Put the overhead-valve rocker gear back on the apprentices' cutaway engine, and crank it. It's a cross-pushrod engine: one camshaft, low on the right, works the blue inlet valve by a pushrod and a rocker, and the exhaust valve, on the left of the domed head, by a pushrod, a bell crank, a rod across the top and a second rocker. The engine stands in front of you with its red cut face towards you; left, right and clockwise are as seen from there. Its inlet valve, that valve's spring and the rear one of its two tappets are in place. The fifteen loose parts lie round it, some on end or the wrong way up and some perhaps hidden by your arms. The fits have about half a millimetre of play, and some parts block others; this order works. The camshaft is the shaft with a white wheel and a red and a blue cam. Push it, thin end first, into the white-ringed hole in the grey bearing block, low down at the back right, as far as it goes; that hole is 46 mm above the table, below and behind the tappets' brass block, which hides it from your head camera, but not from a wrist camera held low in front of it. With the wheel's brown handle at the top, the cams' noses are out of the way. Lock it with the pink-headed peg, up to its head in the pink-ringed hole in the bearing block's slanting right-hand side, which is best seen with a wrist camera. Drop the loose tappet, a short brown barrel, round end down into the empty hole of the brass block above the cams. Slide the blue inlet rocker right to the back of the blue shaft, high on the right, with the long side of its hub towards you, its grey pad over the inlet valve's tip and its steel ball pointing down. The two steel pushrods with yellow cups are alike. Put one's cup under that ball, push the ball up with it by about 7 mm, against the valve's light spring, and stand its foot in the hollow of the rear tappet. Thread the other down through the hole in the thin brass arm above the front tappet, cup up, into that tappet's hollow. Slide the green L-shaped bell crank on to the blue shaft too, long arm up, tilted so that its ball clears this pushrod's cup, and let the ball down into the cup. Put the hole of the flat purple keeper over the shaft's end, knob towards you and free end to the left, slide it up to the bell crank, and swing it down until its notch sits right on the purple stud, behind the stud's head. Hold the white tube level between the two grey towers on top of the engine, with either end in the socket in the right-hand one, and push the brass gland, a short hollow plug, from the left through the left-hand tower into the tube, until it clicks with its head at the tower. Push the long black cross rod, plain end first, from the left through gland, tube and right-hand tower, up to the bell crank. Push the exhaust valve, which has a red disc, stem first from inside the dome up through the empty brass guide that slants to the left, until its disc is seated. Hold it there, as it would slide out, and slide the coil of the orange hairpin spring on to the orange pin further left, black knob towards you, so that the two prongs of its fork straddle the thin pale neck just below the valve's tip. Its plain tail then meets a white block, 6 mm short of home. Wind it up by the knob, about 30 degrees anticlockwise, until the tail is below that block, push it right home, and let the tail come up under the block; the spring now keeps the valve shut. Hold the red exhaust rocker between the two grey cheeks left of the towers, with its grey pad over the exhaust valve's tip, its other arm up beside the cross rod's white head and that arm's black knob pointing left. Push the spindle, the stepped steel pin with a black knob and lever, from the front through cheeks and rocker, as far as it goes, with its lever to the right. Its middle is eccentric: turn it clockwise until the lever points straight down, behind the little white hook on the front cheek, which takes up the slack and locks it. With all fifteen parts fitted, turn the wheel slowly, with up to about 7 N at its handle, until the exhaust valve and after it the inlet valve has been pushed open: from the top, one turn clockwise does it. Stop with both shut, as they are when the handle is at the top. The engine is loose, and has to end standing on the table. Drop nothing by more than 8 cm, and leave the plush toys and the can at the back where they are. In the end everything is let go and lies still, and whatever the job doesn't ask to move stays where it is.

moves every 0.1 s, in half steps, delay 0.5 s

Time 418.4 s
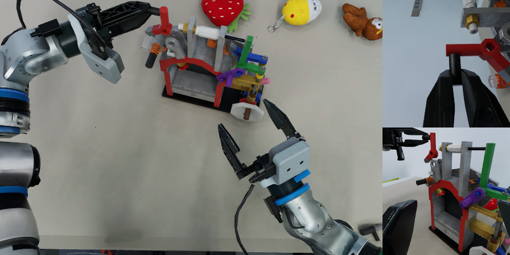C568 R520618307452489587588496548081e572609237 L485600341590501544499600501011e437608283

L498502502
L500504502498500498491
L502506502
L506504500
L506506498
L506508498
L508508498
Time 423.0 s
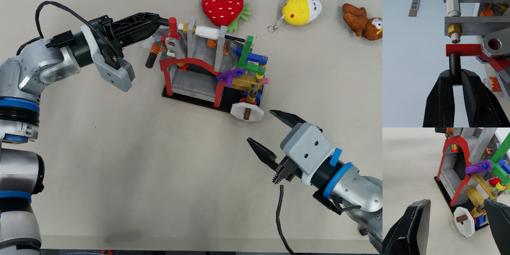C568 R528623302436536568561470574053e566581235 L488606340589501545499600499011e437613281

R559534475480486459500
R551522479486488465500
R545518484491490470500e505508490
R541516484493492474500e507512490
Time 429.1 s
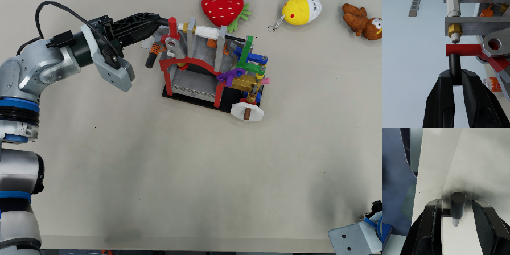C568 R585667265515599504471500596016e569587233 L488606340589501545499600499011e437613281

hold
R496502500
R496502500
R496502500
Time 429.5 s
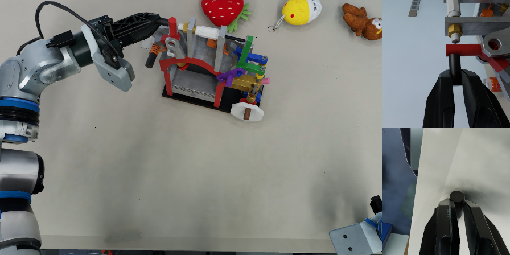C568 R586667265515599505471500596012e569587233 L488606340589501545499600499011e437613281

hold
R496474500
R494448502
R467432520506490502490
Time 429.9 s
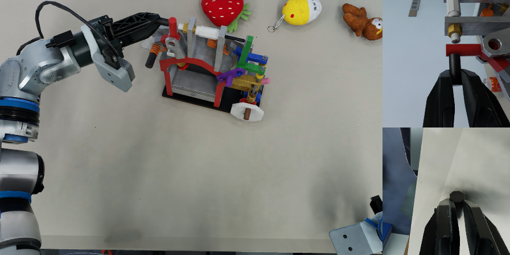C568 R586667265516599504471500596012e569587233 L488606340589501545499600499011e437613281

R440434535510484503490
R424448542510480505490
R426458542510480505490
R434462541510482503490
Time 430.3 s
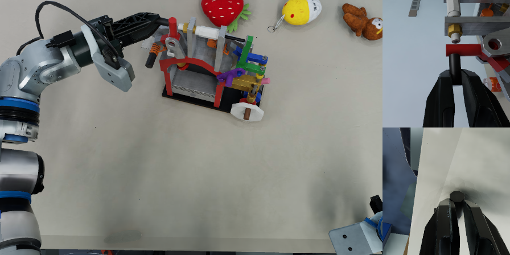C568 R585664265515599505470500596012e568586232 L488606340589501545499600499011e437613281

R455470528508488502490
R455470528508488502490
R448468533510486503490
R438464541512484503490
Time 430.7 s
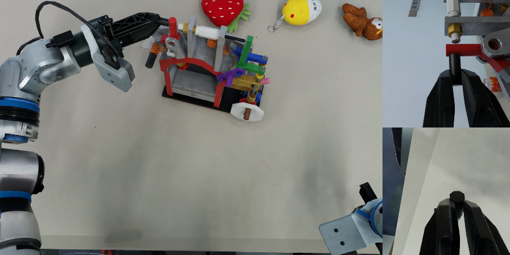C568 R573655271510599512460493591012e566582229 L488606340589501545499600499011e437613281

R453474528508488504490
R453472528508488502490
R448468533510486501490
R434462541512482503490
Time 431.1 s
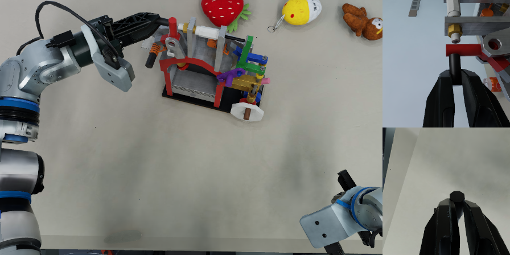C568 R563650277507598517452488587012e566582229 L488606340589501545499600499011e437613281

R455470530510488501490
R455470530510488503490
R450468533510488503490
R436462541512484505490
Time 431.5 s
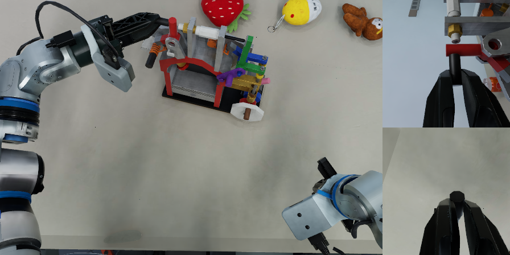C568 R555647281503598521445484582012e567583230 L488606340589501545499600499011e437613281

R459470530510490501490
R461470530510490500490
R456466534512488499490
R440460543514484503490
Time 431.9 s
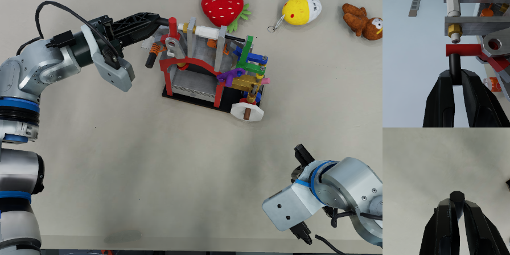C568 R543642287496596527437477574012e570589236 L488606340589501545499600499011e437613281

R464470532510492500490
R464472532510494501490e486496545
R458470534510490501490e480490547
R442466539510486503490
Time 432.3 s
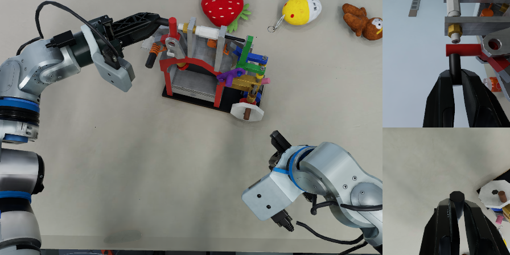C568 R533637293490595530430471566012e571595245 L488606340589501545499600499011e437613281

R459482528504492504490
R462474532508492504490
R454468538512490503490e474476537
R438460543514484505490e464470544
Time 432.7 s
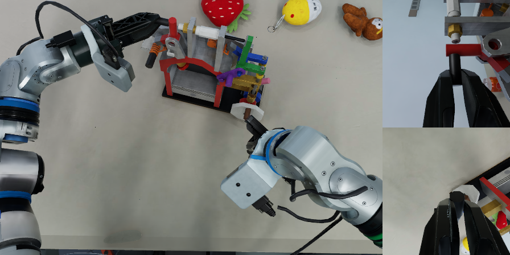C568 R524632299486592536425466557012e568599255 L488606340589501545499600499011e437613281

R460474532510490503490
R457478530506490506490
R448466537510488505490
R434456543514484507490
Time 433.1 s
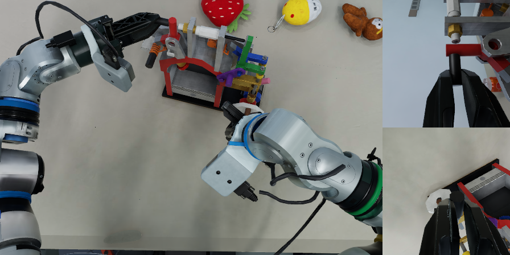C568 R514628303480591537421462549012e564598264 L488606340589501545499600499011e437613281

R458464536512490505490e471470519
R460466534512490505490e473468513
R459468530510490505490
R455472530508490506490
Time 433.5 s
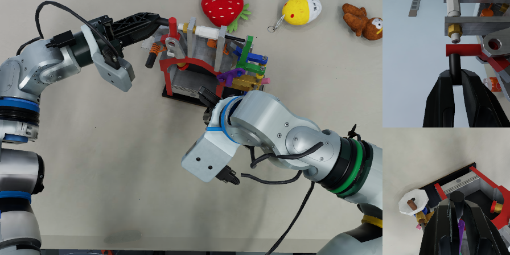C568 R504625308474589538418459540012e558594270 L488606340589501545499600499011e437613281

R463468528508492506490
R469468526510492505490
R481472519510496503490
R487474521508498504490
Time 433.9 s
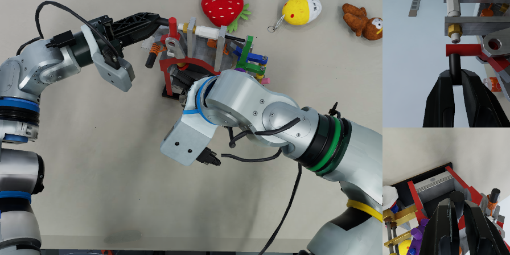C568 R497621313470586541416455532012e552591274 L488606340589501545499600499011e437613281

R491476520508498504490
R493476522506498504490e490482500
R493476522508498504490e492480498
R491478520506498504490
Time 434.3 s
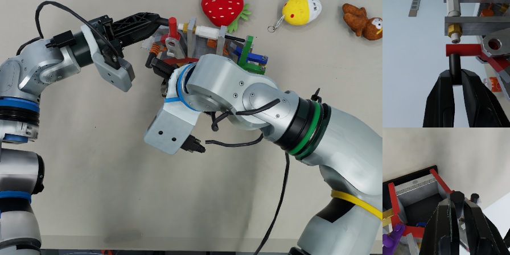C568 R490619317465585540415453526012e547590278 L488606340589501545499600499011e437613281

R491482518504498504490
R493478514504498504490
R494478508504498504490
R494478504504498504490
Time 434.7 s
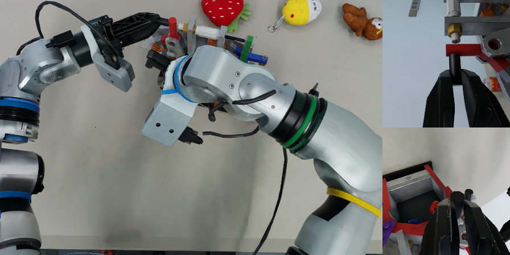C568 R489618320465584542415452524012e545590278 L488606340589501545499600499011e437613281

R494480502504498504490
R494478502504500504490
R494478500506500504490
R496484502
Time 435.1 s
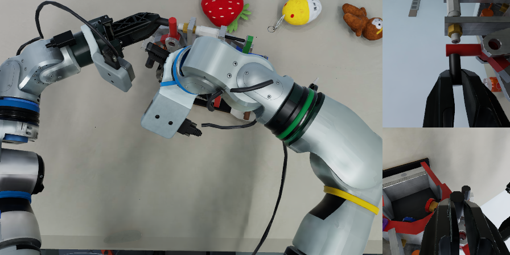C568 R489618322464584541415452523012e544589279 L488606340589501545499600499011e437613281

R498490500
R500492502
R500496502
hold
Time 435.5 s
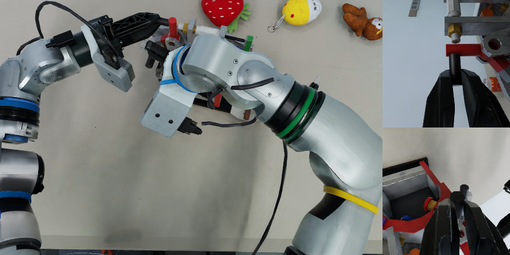C568 R488617323463583542415451522012e544589279 L488606340589501545499600499011e437613281

hold
hold
R502500506
R505500512498500500490
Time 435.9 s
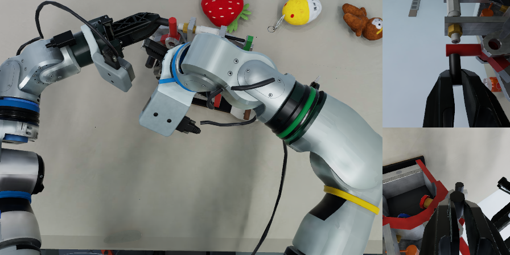C568 R488616323462582543416450521012e544588279 L488606340589501545499600499011e437613281

R505500512
R502502510
R500502510
R500504508
R500504504
hold
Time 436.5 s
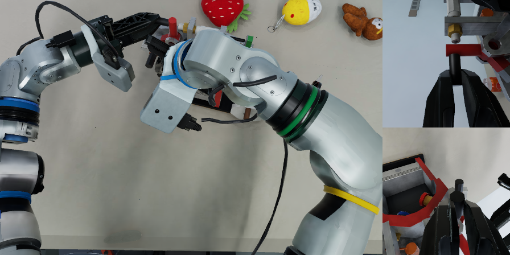C568 R488615324462582543416450522012e544588279 L488606340589501545499600499011e437613281

hold
hold
hold
hold
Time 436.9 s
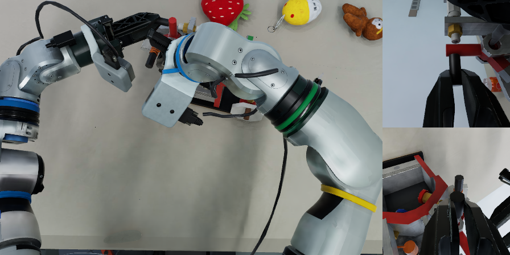C568 R489615326462582543416450522012e543588279 L488606340589501545499600499011e437613281

hold
hold
hold
R500500502
R500500504498500500490
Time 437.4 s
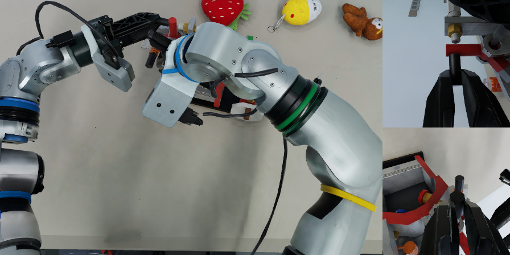C568 R489615326462582542416450522012e543588279 L488606340589501545499600499011e437613281

R500498506
R502498506
R504500508
R504500508
R504500508
R504500508
R502500506
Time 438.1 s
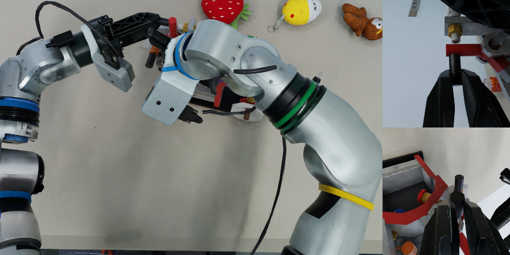C568 R489615327462582542416450522012e542588280 L488606340589501545499600499011e437613281

hold
hold
hold
hold
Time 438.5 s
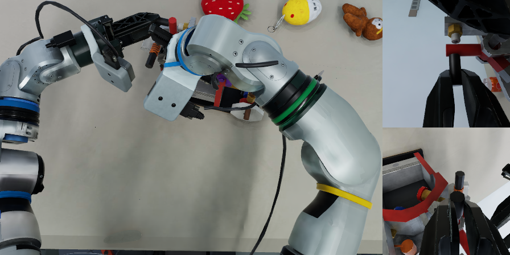C568 R489615328462583542416450522012e541588280 L488606340589501545499600499011e437613281

R500500502500500500507
R502500506
R502500510
R503500512
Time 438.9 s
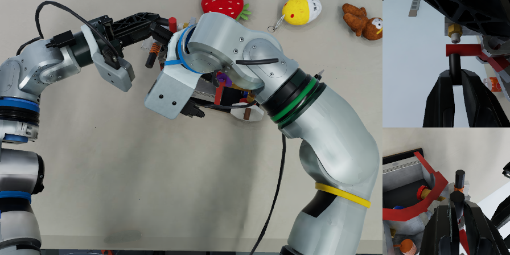C568 R489615328462583542416450522012e541588280 L488606340589501545499600499011e437613281

R502500508
R502500504
hold
hold
L500500500500500500514
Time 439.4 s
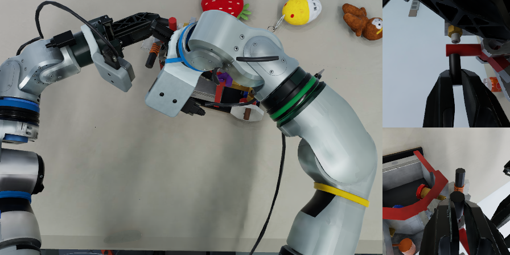C568 R490615329462583542416450523013e540588280 L488606340589501545499600499011e437613281

L500500502500500500508
L500500502500500500505
hold
hold
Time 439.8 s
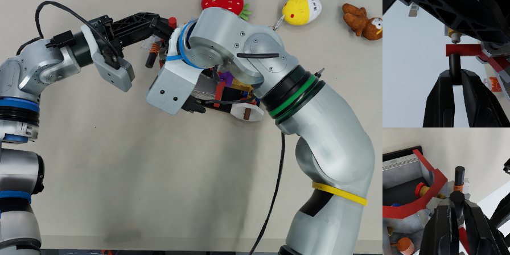C568 R490615330462583541416450522013e540588280 L488606340589501545499600499011e437613282

hold
L492500494
L481500489
L477498487
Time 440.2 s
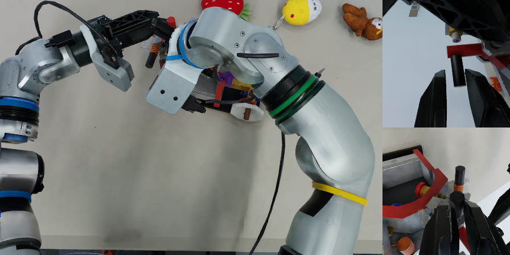C568 R490615330462583542416450522013e540588280 L487606340589501545500600499019e436613282

L484494491
L486496493
L484498493
L480498493
L482496493
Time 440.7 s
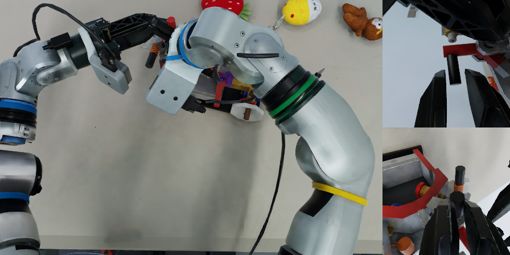C568 R490615330462583542416450522013e540588280 L486606339590502544499600499019e435613281

L482498493
L486498495
L490498497
L494498500
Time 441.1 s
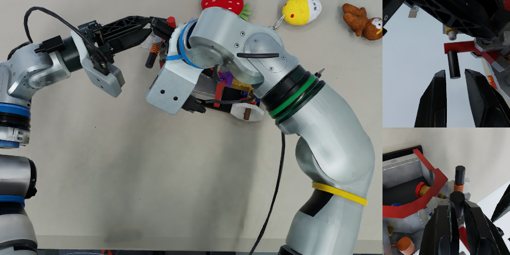C568 R490615330462583542416450522013e540588280 L484606338590501544499600500019e433614280

L494500500
L494500502
L494498500
L496498500
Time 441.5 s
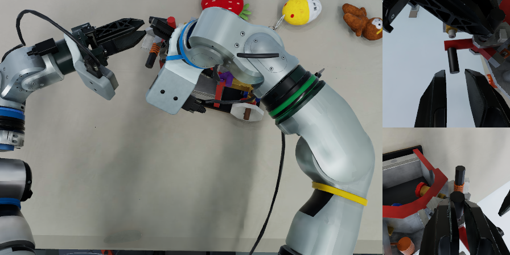C568 R490615330462583542416450522013e540588280 L482606337590501544499600500019e432614279

hold
R500500502502502498500
R498500506
R500498506
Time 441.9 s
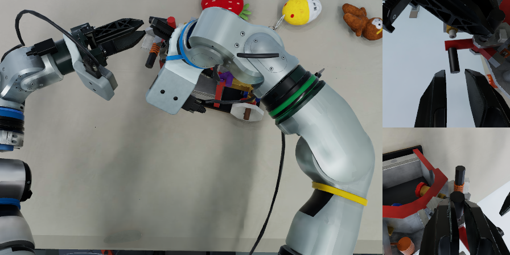C568 R490615330462583542416450522013e540588280 L481606337590501544499600500019e432614279

R502496508
R502498506
R504498508
R502500506
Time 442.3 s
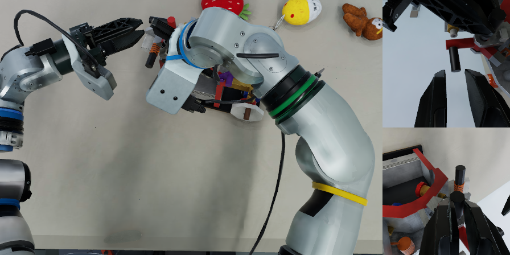C568 R490615330463583542416451523013e540588280 L481605337590501544500600500019e431614279

R500502506
R498500506
R496498504
R498498502
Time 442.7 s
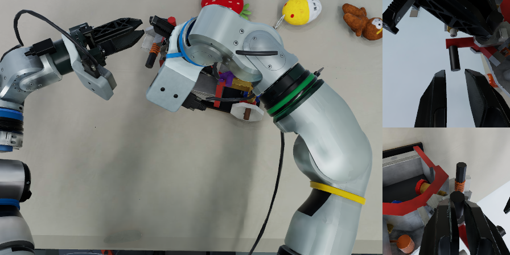C568 R490615331463583542416451523013e539588281 L481606337590501544500600500019e431614278

R500500500
hold
hold
hold
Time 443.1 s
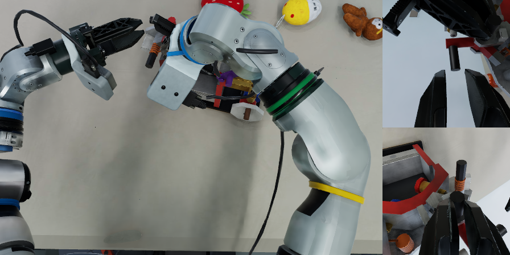C568 R490615332464583543416451523013e539588281 L481606337590501544499600500019e431614278

hold
R500500500505500514500
R500500502507500526500
R500498502510500536500
R500498502510500538500
R500498500512502539500
R500498500512502539500
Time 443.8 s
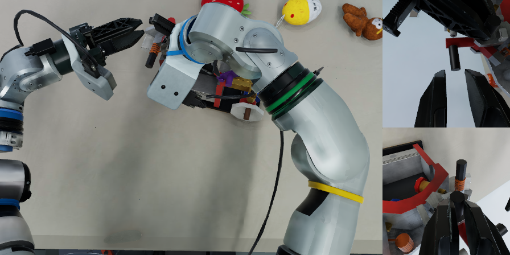C568 R490615332463582543416450523013e539589281 L481606337590501544499600500019e431614278

R500498500512502539500
R502498500510500540500
R502498500510500540500
R504498500512500539500
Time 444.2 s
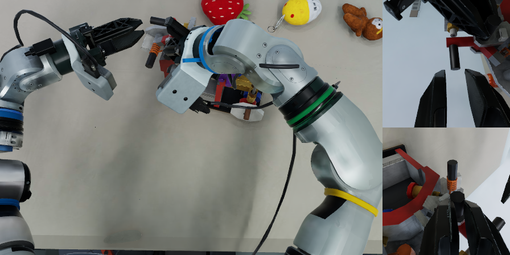C568 R490615332446570547429432519013e547593278 L481606337590501544499600500019e431614278

R504500500512502537500
R504500500512502537500
R506500500510502538500
R506500500510502540500
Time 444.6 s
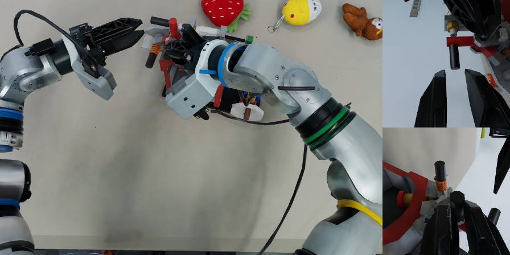C568 R490615332429548552451414513013e553600275 L481606337590501544499600500019e431614278

R506500500510502540500
R506502502512502539500
R506502502512500539500
R508502502510500540500
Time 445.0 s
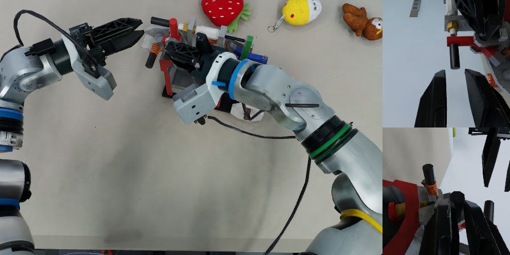C568 R490615332420525555474404507013e556606272 L481606337590501544499600500019e431614278

R506502502505502524500
R506502502503502512500
R506504502
R506504502
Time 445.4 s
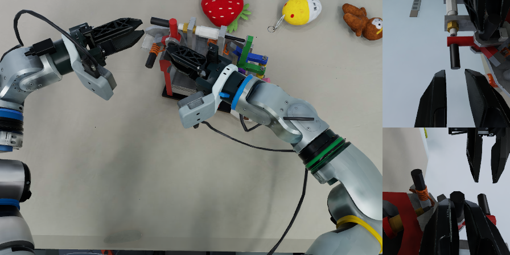C568 R490615332417504556496400501013e557612271 L481606337590501544499600500019e431614278

R506504502
R506504502
R504504502
R504502502
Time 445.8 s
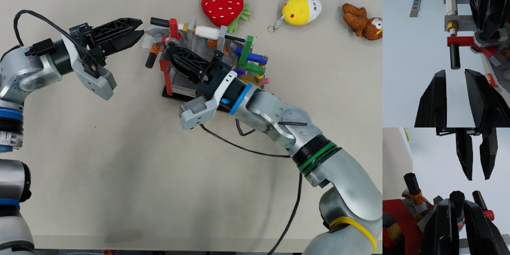C568 R490614332417491555509400497013e556616270 L481606337590501544499600500019e431614278

R506502502
R504502500
R504502502
R506504502
R508504504
R506504504
R504502502498502500490
R498500500500500500490
R500500500500500500514
R502500502500500500509
R500500500500500500505
